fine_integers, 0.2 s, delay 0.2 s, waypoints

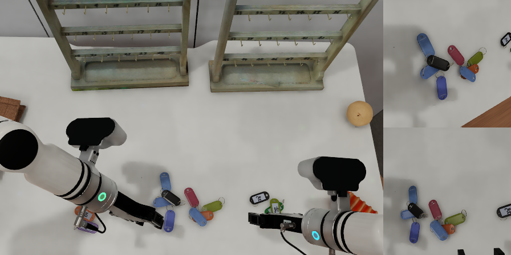R 238 -166 159, 21 38 -90, 4 -93 -38, 37. L 234 50 168, -19 -46 -87, -21 -84 49, 37. Camera 151 3 866, 36 -5 -93, -2 -100 4
23818,-16565,15903,-27370,-32,-3088,3725,23392,5047,16787,26107,-3460,-1825,3727

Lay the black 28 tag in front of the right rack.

22561,-16260,16139,-29304,-314,-1217,3596,21947,3857,16316,28866,-2468,-1323,3656
